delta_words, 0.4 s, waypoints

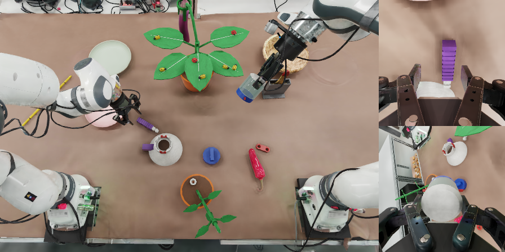R 210 659 390, -55 70 -46, 24 66 71, 65. L -255 978 403, 29 94 -17, 52 0 86, 55. Camera 1053, -1 94 35, 100 1 0

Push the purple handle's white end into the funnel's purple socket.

R left 1 tipaway 0 close 40 L right 3 down 6 away 5 cw 1 close 1
